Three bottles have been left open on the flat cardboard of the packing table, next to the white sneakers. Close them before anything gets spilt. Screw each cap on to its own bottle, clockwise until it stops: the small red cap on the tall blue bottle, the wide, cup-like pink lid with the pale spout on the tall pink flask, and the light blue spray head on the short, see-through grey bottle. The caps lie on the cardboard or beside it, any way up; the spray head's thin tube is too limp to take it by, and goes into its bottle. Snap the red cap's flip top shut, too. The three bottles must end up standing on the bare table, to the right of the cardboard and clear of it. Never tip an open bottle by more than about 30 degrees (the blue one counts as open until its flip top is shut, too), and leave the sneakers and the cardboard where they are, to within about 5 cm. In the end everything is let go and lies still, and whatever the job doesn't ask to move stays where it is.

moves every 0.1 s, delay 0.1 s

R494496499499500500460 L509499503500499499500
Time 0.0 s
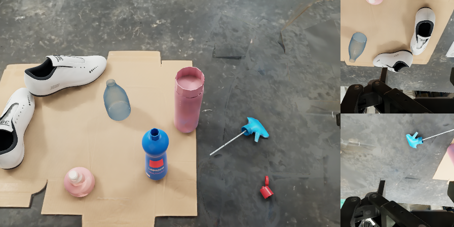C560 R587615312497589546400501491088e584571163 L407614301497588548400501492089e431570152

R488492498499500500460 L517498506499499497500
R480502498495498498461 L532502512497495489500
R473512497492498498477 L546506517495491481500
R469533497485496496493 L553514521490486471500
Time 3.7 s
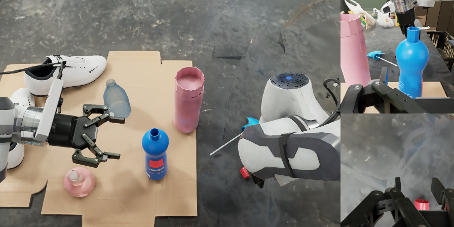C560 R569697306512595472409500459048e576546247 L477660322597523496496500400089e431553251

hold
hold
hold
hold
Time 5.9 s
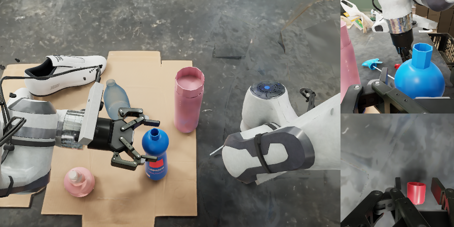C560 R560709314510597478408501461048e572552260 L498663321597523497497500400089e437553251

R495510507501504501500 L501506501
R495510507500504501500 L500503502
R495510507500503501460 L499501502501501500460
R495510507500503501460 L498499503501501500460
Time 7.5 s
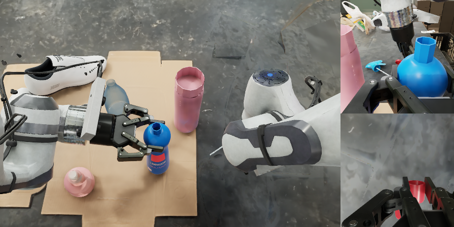C560 R559699317509597478407501465027e574549253 L500660324597523497497502400063e437552250

R505405467505489519490 L553469463498503501490
R507413462507485526490 L568472460498503501490
R508423461510482533490 L577476464497502500490
R506431463512480536490 L579480468497503500490
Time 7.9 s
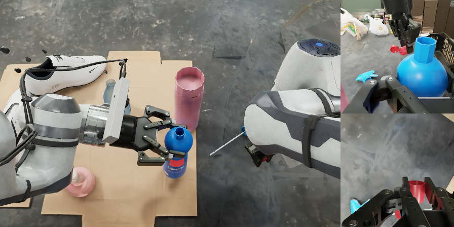C560 R560673312494598481412486455027e580543226 L515655317597524492491503400063e438550244

R500437467516478539490 L572484475497503499490
R494440470518477541490 L566486484497503499490
R487443474522477542490 L558491494497502499490
R483444478524478542490 L553497501497502500490
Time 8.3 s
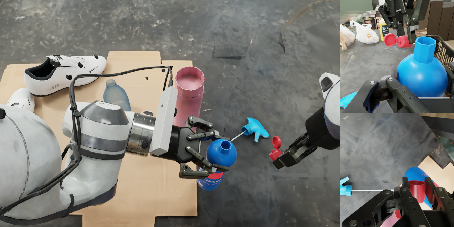C560 R563655305461591490433464435027e590546203 L538653309596524487486503401063e444550242

R477446485528479542490 L546503505497501500490
R472448490530480542490 L541507507497501500490
R465458500533482542490 L530512506497500500490
R461467508535484542490 L521515506497499500490
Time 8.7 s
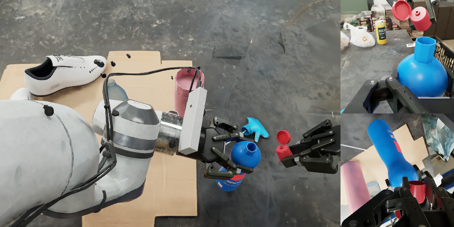C560 R559639303424565501468464412027e603553193 L551656309596524483482502402063e450554247

R461483514536487540490 L513516504497499500490
R464496518536491538490 L508516503
R473512518530495530490 L506511502
R480524517523497523490e522493568 L505506501
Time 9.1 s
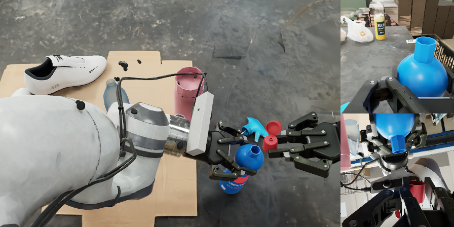C560 R549636307404527507489489401027e617556200 L553664310595525482482500402063e454557251

R489529513514499513490e506489561 L505499501
R494529510508500505490 L504496500
R498517508505500501490 L504496499
R500504507504500501490 L504496499
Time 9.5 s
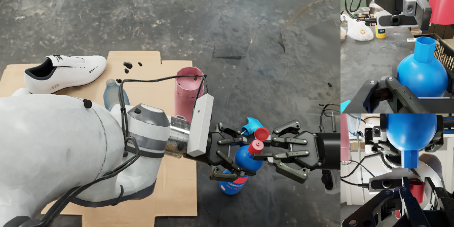C560 R546647309402517509490497401027e622555214 L553665310595525482482500402063e455558253

R500496506504500502490 L504496499
R500492505504500503490 L503496499
R499492504503500503490 L503496498
R498492503503500503490 L501496499
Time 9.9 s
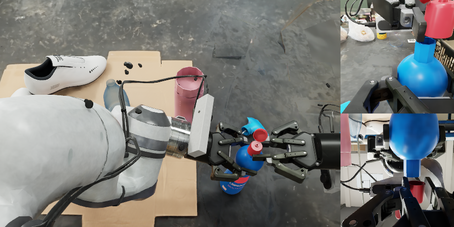C560 R546647310402518509491498400027e620554217 L554665310596524483483500402063e455559253

R498494503 L500496500
R499497502 L499496501
L498496501
L498496500
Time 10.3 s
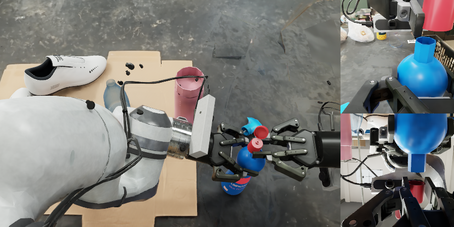C560 R546645310402515509491500400027e620554218 L555665310596524483483500401063e455559253

L499496499
L500496499
L500496498
L500497499
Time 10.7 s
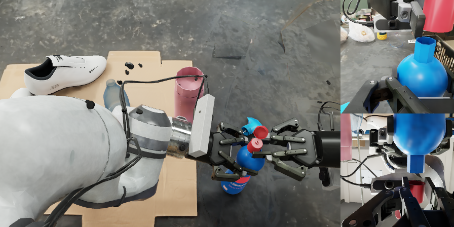C560 R546646310402515509491500400027e620553218 L555664310596524483483500402063e455559252

L499497499
L499498499
L499498499
L499498499
L499499499
L499500499
L498501498
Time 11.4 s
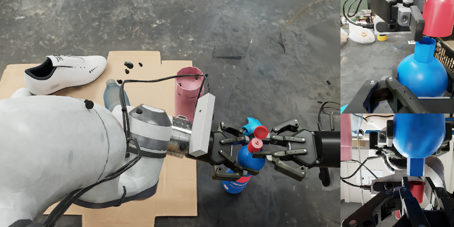C560 R546646310402515509491500400027e620553218 L555664310596523483483500402063e455558252

L498501498
L498501498
hold
hold
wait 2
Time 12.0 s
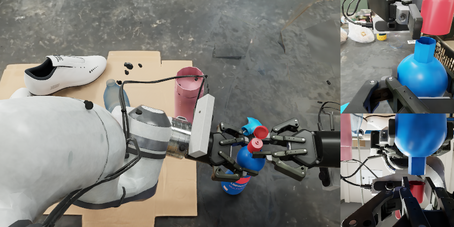C560 R546646310402515509491500400027e620553218 L554664310596524483483500401063e455558252

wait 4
R503502500
R506504500
R508507500499500500490
R510509499
R507508499
R505507498
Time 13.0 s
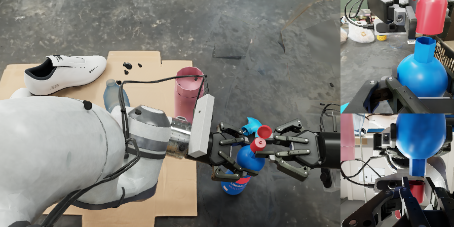C560 R548646311401513511489499401027e621554218 L554664310596524483483500401063e455558252

R502507497500497497490
R501506497500497497490
R501507497500497497490
R502506497500498497490
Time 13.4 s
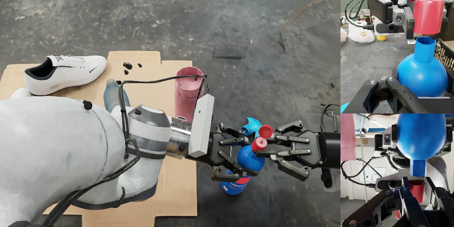C560 R548646311401513511489498401027e620554219 L554664310596524483483500401063e455558252

R502506497500498498490
R502505497
R501503497
R501502498
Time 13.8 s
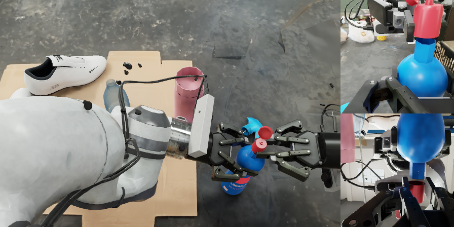C560 R549648311402514510490498401027e619553220 L554664310596524483483500401063e455558252

hold
hold
hold
hold
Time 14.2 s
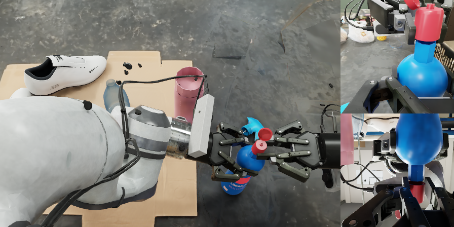C560 R549648310402515509491499400027e619553221 L554664310596524483483500401063e455558252

R500503500
R499508500
R499513500
R498516501
R499514501
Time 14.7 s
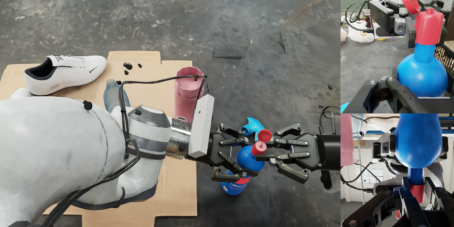C560 R549650310401514509491499400027e620553223 L554664309596524483483499402063e455558252

R499510502
R499507502
R499505502e501500500
R499504502500501498533e502501499
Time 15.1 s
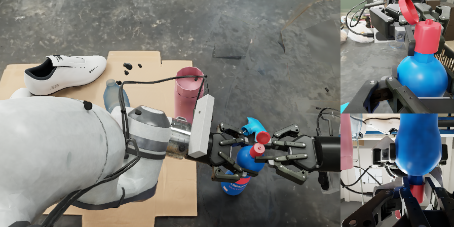C560 R549652310401514508492499400027e621554225 L554664309596524483483499402063e455558252

R499503502500501499533
R500503501500501499533
R499502501500501499524
R504498500500501500512 L501501500
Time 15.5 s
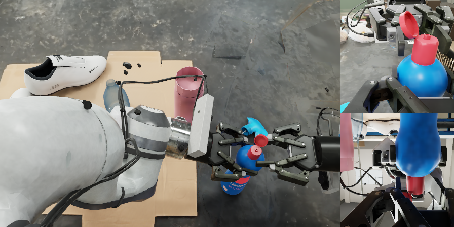C560 R549653310401515508491499400054e621554225 L554664310596524483483499401063e455558252

R508494499 L502503500
R518486497 L502503500
R528479496 L502503500
R528474496503499496500 L502503500
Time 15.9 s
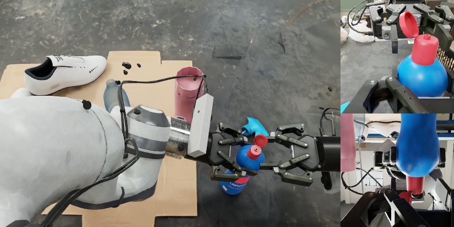C560 R551653310402516509491500400060e620553224 L554664310596524483483499401063e455558252

R525473497505498492500 L502503500
R515473498512495482492e490503444 L502503500
R508473498518493474492e490508433 L502503500
R502471500524489466492 L502503500
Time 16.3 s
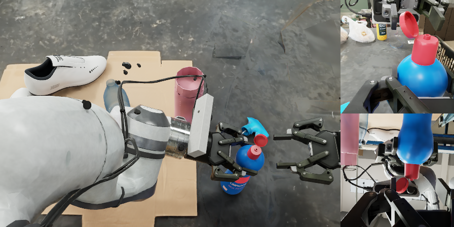C560 R558649310404528507495509401056e616552214 L554664310596524483483499401063e455558252

R499469500527487461500 L502503500
R494470498528483459500 L502503500
R492473496527480458500 L502503500
R489478495523476458500 L501503499
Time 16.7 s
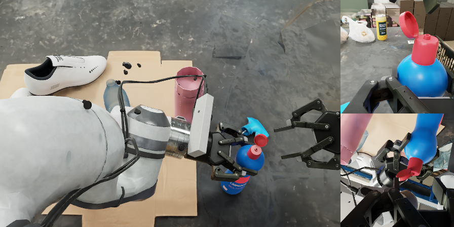C560 R558641311423564504523533408052e611553199 L554664310596524483483499401063e455558252

R488483495520473457500 L501502499
R487489498515470457500
R487493501512469456500
R487499501506470459500
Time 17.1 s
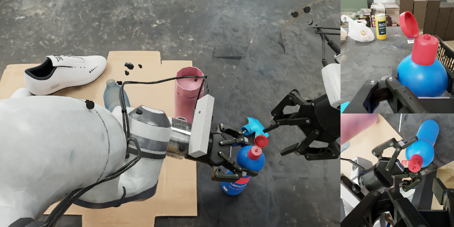C560 R554636310458591504564533431052e606554193 L554665310596524483483499401063e455559253

R488505501501472462500
R492510502497480471500
R494513503496486478500
R500511503495493486500
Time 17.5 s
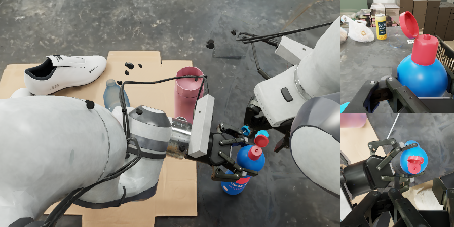C560 R549637310491599504588510455052e600550198 L554665310596524483483500402063e455559253

R504507501496497492500
R506502499496500495500
R506499498497500497500
R506499497497500497500
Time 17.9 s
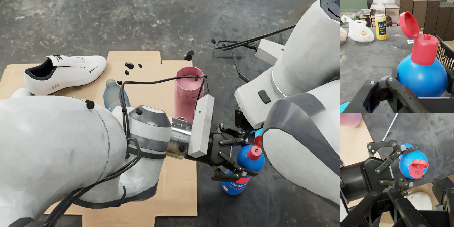C560 R548639311497600503591504459052e597548203 L554665310596524483483500402063e455559253

R506499496497500497500
R505500497498501498500
R503500499
hold
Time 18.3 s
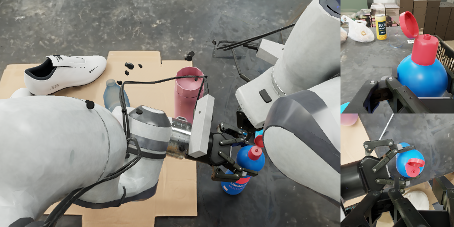C560 R549638310499600501591501459052e597547203 L554665310596524483483500402063e455559253

hold
hold
hold
hold
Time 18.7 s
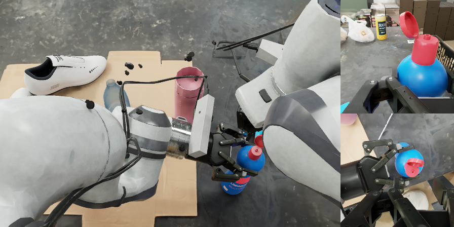C560 R549639310500600500591500459052e597547203 L554665310596524483483500402063e455559253

hold
hold
hold
hold
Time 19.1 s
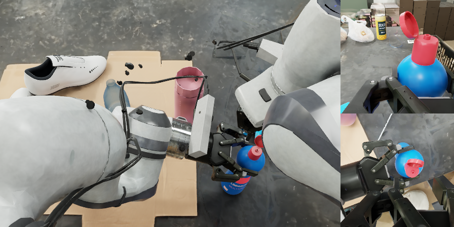C560 R549639311500600500591500458052e597547203 L554665310596524483483500402063e455559253

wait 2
R500506500500503500500
R501512500500506500500
R501522500500512500500
R501531500500516500500
R499539500501513500500
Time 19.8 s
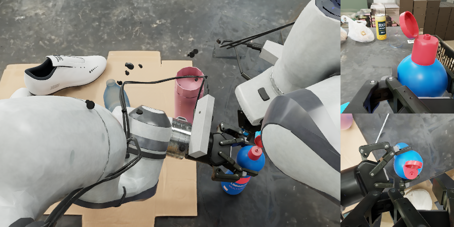C560 R550642311500600499586499449052e596547205 L554665310596524483483500402063e455559253

R498542499501507500500
R497536499501503501500
R497528498
R498516499
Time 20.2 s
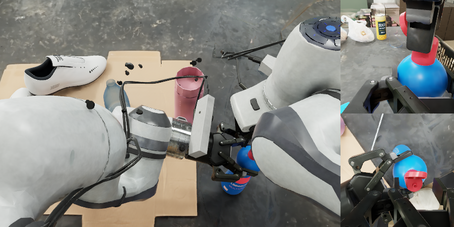C560 R550652311501600499583499444052e594546208 L554665310596524483483500402063e455559253

R498509499
R498504499
R497503499
R497503499502500501460
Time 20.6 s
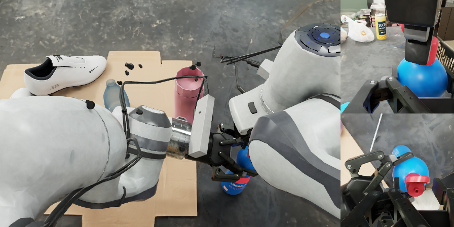C560 R550654311501600498582498443052e593545209 L554665310596524483483500402063e455559253

R497503499502500501460
R498503498501500501460
R498502497501500501465
R499502497501501501472
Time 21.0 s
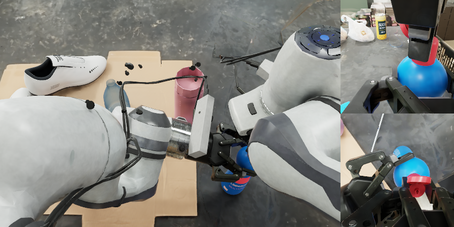C560 R550654311501600499583499444028e593545209 L554665310596524483483500401063e455559253

R499502497501501501472
R499504497500500501472
R499506497
R499506497499522501490 L500500500
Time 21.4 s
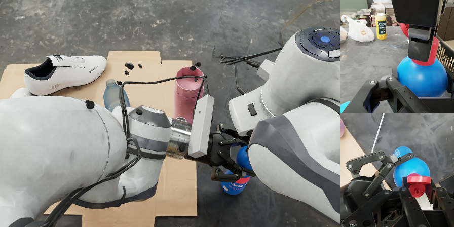C560 R550654311501600500582500443028e592545208 L554665310596524483483500401062e455559253

R499506497498544500490 L500502500
R498506497498561500490 L500502500
R498506497497568501490 L500502500
R498506498496570501490 L500502500
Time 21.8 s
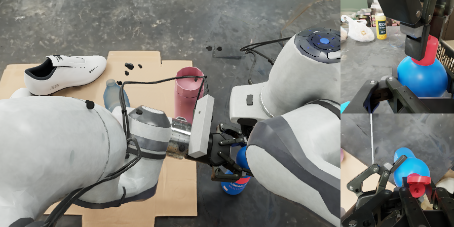C560 R550654311502600501542500409028e590545207 L554665310596524483483500401062e455559253

R498506498496571502490 L500502500
R498506499495572502490 L500502500
R498506499495573502490 L500502500
R497506499495574502490 L500502500
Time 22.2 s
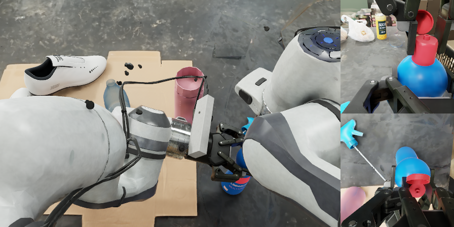C560 R550654310501600500472500404032e585545205 L554665310596524483482500402062e455559252

R497505500495577502468 L500502501
R498505500496556502466 L499502502
R499505499496533502465 L498503504
R499505498495516503466 L497503505
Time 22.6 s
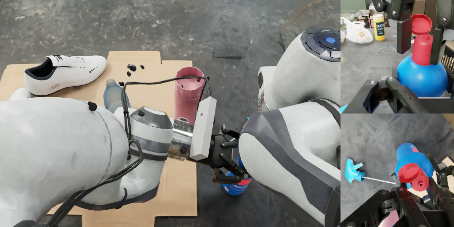C560 R549654311499600500423500436033e582545204 L555665308596524482481502402062e455559252

R500505497495509503467 L496503506
R502504497496506502473 L496502505
R502505497496504502473 L496502505
R502504497496503501473 L497502505
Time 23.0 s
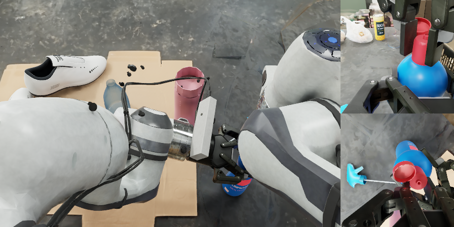C560 R549655311498600500420498440027e581545204 L555665308596524482482500402062e456559252

R502504497496502501490 L497502505
R502504496496502501490 L497502505
R502504496496502501490 L497502505
R502504496496502501490 L497502505
R502504496496502501490 L497502505
R502504496496502501490 L497502505
R502504496496502501523 L497502505
R502504496496502501523 L497502505
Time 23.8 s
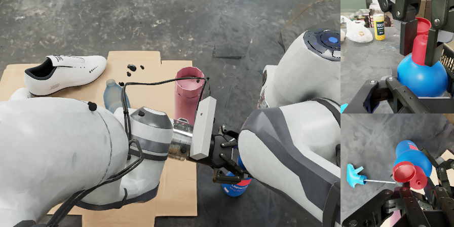C560 R549655311498600500420498441027e581545204 L555665309596524482482500402062e456559252

R502504496496502501523 L497502505
R504504497496501500516 L497502505
R507502497497493500500 L497503504
R507500496498486500500 L497502504
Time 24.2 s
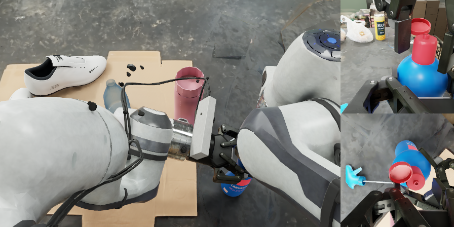C560 R548655311497600499419497442050e581545205 L555665309596523483482499402063e455559252

R509499496498474499500 L497502504
R511498495499465499500 L497502504
R513497495500459498500 L498502503
R514496494501457498500 L499503501
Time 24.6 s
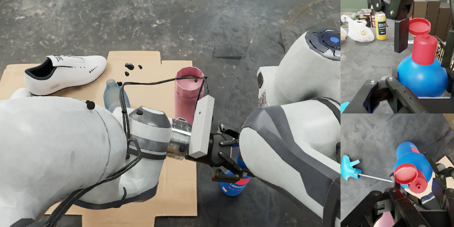C560 R549655311497600499433497425050e582545205 L554665310596523483483499401063e455559253

R516494493501456497500 L501503499
R515492492501456498500 L504503495
R523490492502465498500 L506503492
R531489490502473499500 L507502492
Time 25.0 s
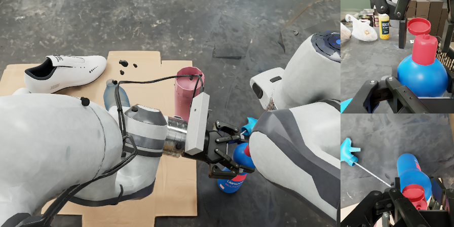C560 R555656311499600499472499404050e585545204 L553665312596523485485498401063e455559253

R535490489501483499500 L507502492
R534490489501489500500 L507502492
R524491491501492499500 L506502493
R515491494501494499500 L504503495
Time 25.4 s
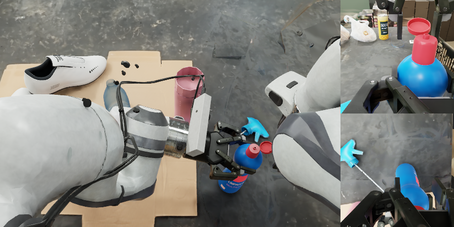C560 R564656309499600499481499402050e588547201 L554665311596523484483500401063e455559253

R508491495501494499500 L502503497
R504491497501494499500 L500503499
R504491498500495499460 L499503501
R504491498500495499460 L499502501
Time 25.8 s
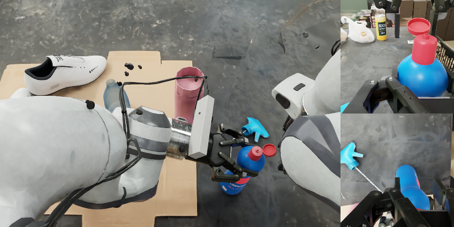C560 R565656308499600500482500402049e588547199 L554665310596523483483500402063e455559253

R503491498500496499460 L499502501
R501493499501497500470 L499502501
R499495500501498500486 L499502501
R498498501500499500494 L499502501
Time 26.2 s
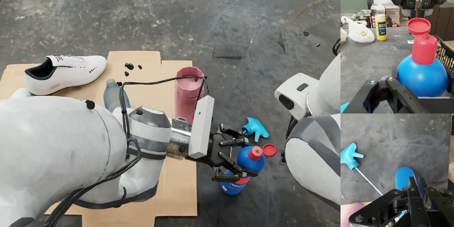C560 R567654308500600500486500401006e589548197 L554665310596523483483500402063e455559253

R491500501 L499502501
R486501503 L499502501
R481497504 L499502501
R478494505 L499502501
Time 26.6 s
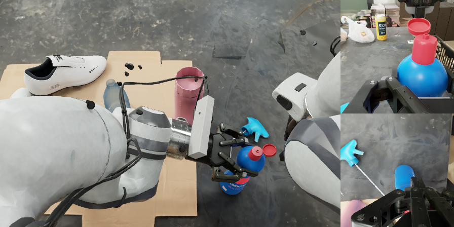C560 R564653307500600501489501401003e590548197 L554665310596523483483500402063e455559253

R477489506 L499502501
R476487506499503500497 L499502501
R474487506499503500514 L499502500
R470489506498503501500 L500502500
